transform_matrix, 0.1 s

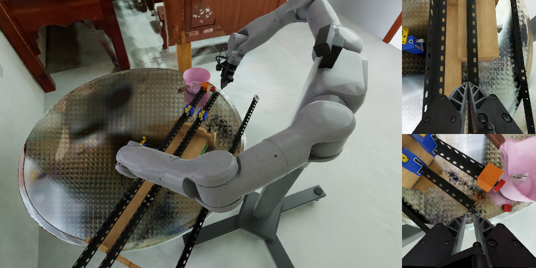R 428 -290 127, 20 23 -95, 57 -82 -8, 11. L 461 317 107, 0 -31 -95, -100 1 0, 2. Camera 120 640 940, 26 -56 -78, -91 -42 0
right matrix: 0.795 0.573 0.201 0.428 0.529 -0.816 0.233 -0.290 0.298 -0.079 -0.951 0.127; gripper: 0.011
left matrix: -0.007 -1.000 -0.002 0.461 -0.950 0.007 -0.311 0.317 0.311 0.000 -0.950 0.107; gripper: 0.002

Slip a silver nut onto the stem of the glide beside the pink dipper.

right matrix: 0.792 0.557 0.251 0.444 0.510 -0.829 0.230 -0.317 0.336 -0.054 -0.940 0.114; gripper: 0.000
left matrix: -0.007 -1.000 -0.003 0.461 -0.950 0.008 -0.311 0.317 0.311 0.000 -0.950 0.107; gripper: 0.000
